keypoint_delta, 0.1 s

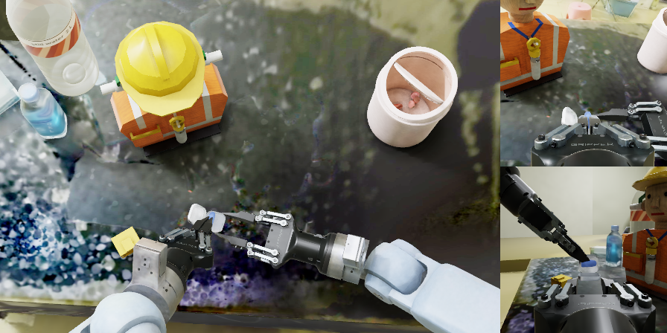R -44 1141 263, -95 10 29, 29 0 96, 34. L -68 1116 266, 32 67 67, 94 -17 -28, 3. Camera 1231, 0 95 31, 100 0 0

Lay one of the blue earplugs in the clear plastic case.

R500500500510500533490500467 L498502500497500501505499499
